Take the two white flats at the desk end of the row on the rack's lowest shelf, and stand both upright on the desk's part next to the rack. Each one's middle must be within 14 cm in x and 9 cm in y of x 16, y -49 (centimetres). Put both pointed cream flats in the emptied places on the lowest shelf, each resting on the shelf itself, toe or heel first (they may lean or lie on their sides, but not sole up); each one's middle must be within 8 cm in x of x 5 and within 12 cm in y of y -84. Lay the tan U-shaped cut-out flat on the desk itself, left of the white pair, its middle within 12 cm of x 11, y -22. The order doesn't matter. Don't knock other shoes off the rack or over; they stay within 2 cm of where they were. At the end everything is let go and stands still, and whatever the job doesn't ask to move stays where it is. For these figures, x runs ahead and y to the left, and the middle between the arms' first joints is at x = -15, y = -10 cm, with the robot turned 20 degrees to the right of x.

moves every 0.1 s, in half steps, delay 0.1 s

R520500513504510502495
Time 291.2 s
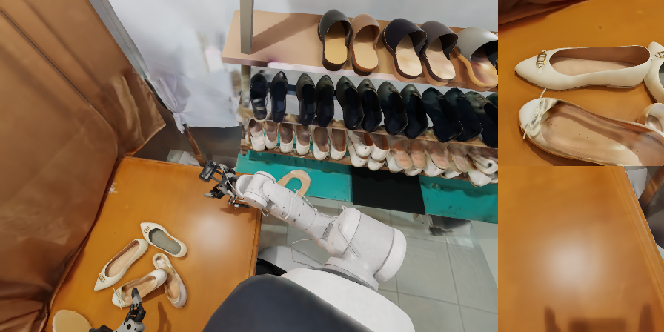C565 R464695324427559535544501590121e577690269 L401688224429525565567498574120e507681133

R538500525507518503495
R568504542508532505488
R588504555512542507491
R598506556513544508486
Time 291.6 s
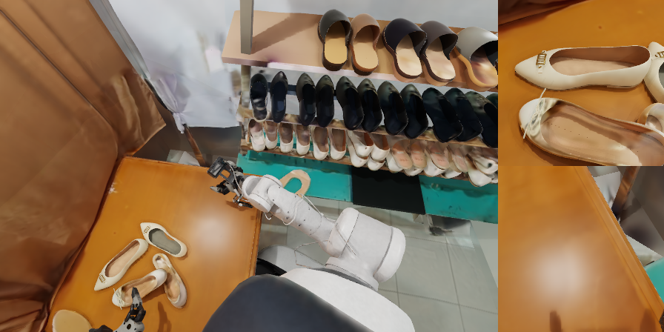C565 R476695333434552554562497578109e582689263 L401688224429525565567498574120e507681133

R598508556513544508491
R599508557512546507486
R598508556512546507490
R598504556513544506486
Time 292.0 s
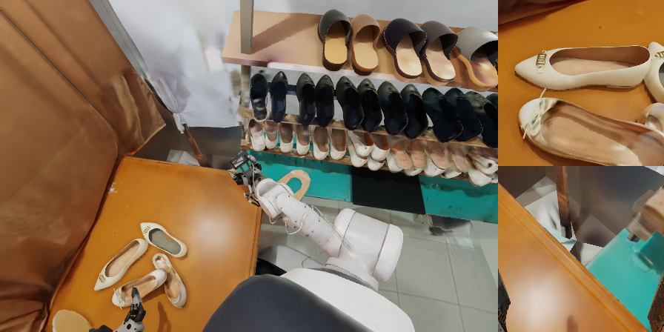C565 R496695345453542577584496554093e587687251 L401688224429525565567498574120e507681133

R598508556513544506490
R599508557512546507486
R599508557512546507490
R586506552512540507488
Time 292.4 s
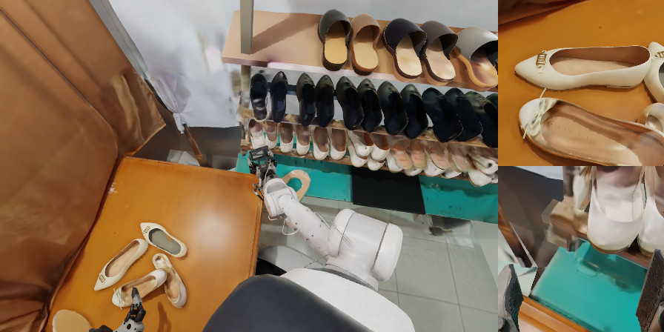C565 R516696357479532592597497524076e586686244 L401688224429525565567498574120e507681133

R572504544510534505493
R552504533508526505493
R539502527505518504500
R520502513502510503500
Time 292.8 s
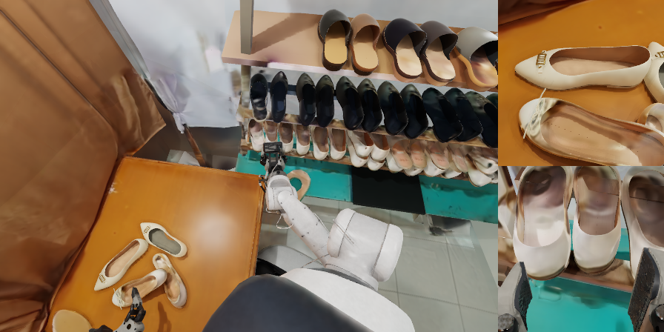C565 R528696364496526596600499505067e581687242 L401688224429525565567498574120e507681133

R508500505e490502495
hold
hold
hold
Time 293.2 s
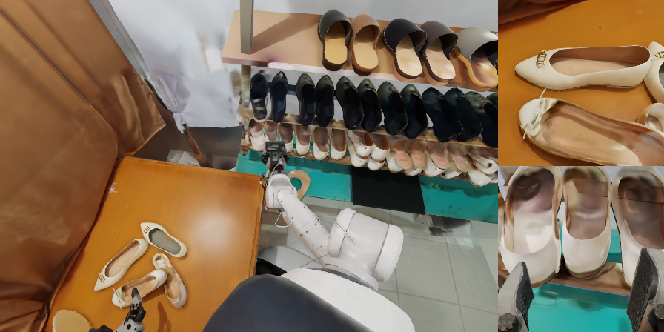C565 R529696364497526597600500503067e580687242 L401688224429525565567498574120e507681133

hold
R501516509497500499494
R501530516494500499494
R501552528493500500487
R501562538493500500490
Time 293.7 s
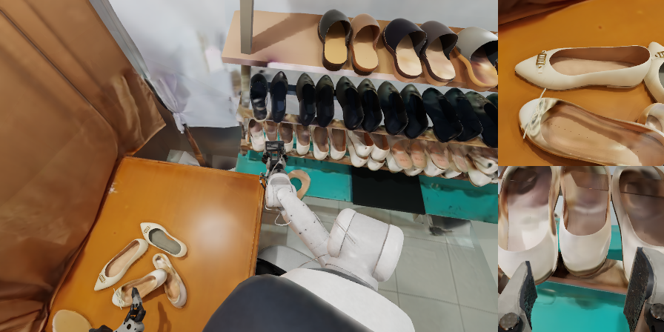C565 R529701366497528596600500503060e579688243 L401688224429525565567498574120e507681133

R502554539494502499492
R502534539
R499516532500500500508
R501508523500500500509
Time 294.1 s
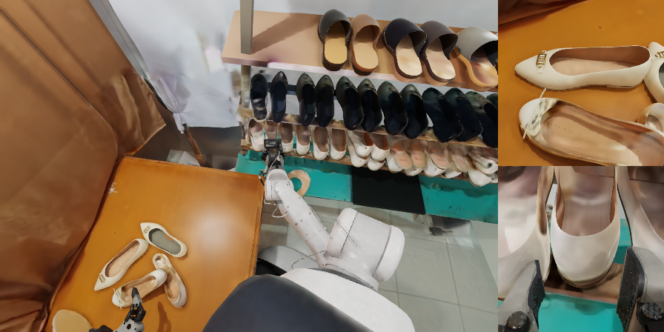C565 R529710374498531595600499502052e576689249 L401688224429525565567498574120e507681133

R497502525500500500513
R496500531500500500508
R496498541501498502505
R496498548
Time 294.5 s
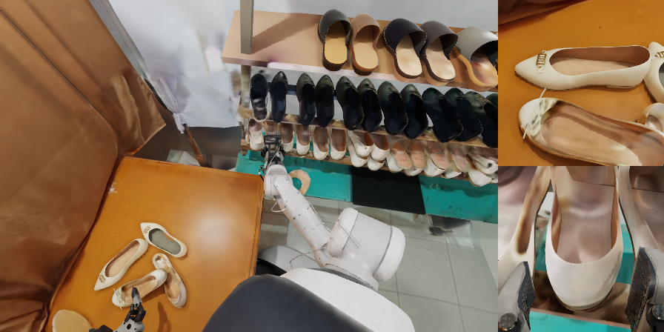C565 R529711380498531595600500502065e574690254 L401688224429525565567498574120e507681133

R499496546
R497496540
R495498529
R496498524
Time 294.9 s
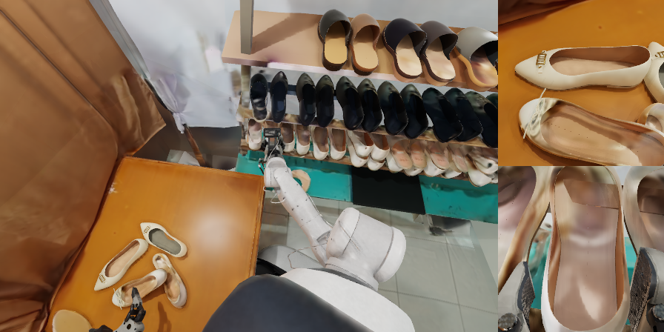C565 R529711388498531595600499502065e572691260 L401688224429525565567498574120e507681133

R496498512500500500460
R496496505500500500460
R494498502500498500460
R493498500500498500460
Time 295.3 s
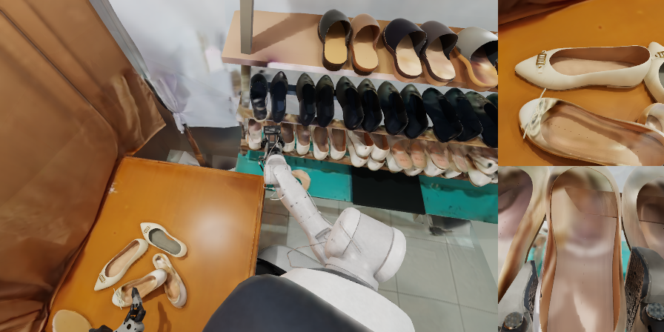C565 R529711389499531595600499502056e572691262 L401688224429525565567498574120e507681133

R494498499500498500460
R494498499500498500460
R494498499
R496498501
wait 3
R497496492
R499492484503500501490
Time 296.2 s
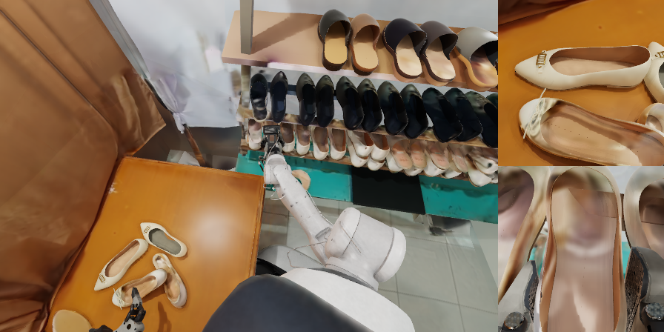C565 R529710389498531595600499502055e572691261 L401688224429525565567498574120e507681133

R499486469506500501490
R500480460508500502490
R501466447510500501490
R503454438512500500490
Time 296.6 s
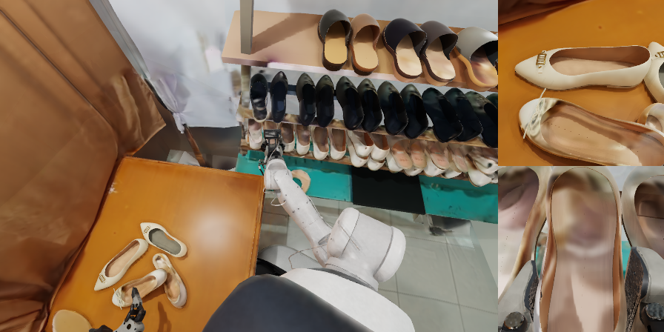C565 R528706381497526596600500503055e575690254 L401688224429525565567498574120e507681133

R504448426512500500490
R508450416510500501490
R501462399507492500490
R494474385503488498490
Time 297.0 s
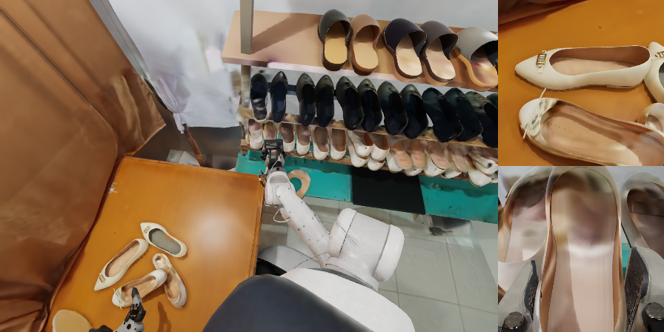C565 R527696365493519598600501507056e581686240 L401688224429525565567498574120e507681133

R484488377499482498490
R477494377497478499490
R456506388498472497490e569446460
R436518398498466497490e564460489
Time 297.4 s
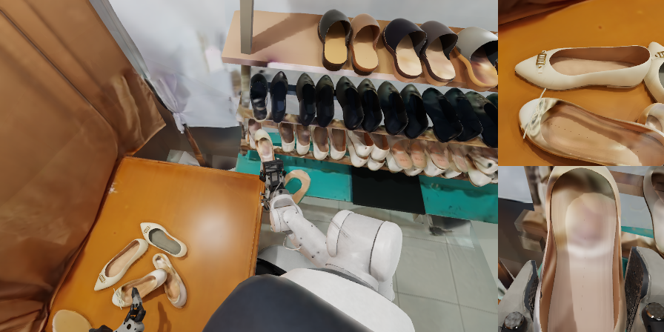C565 R520694340477520595597500523056e591677227 L401688224429525565567498574120e507681133

R418524407498460497490
R414528415495460496490
R411532422497460495490
R410536425498460497490
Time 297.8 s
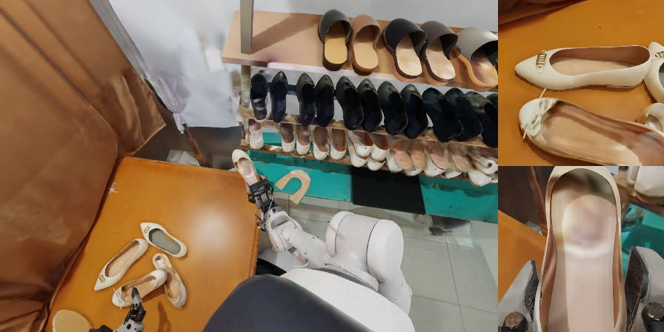C565 R503698324454522586588500547055e598673228 L401688224429525565567498574120e507681133

R414550430498460497490
R414558437498460497490
R420578450499464496490
R423586459499466496490
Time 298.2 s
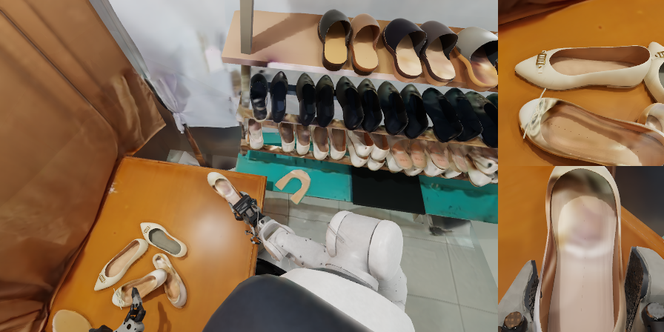C565 R482711308429525565568500574055e598677236 L401688224429525565567498574120e507681133

R442588473498472494490
R456578483499480496490
R479554497499492496490
R495534503
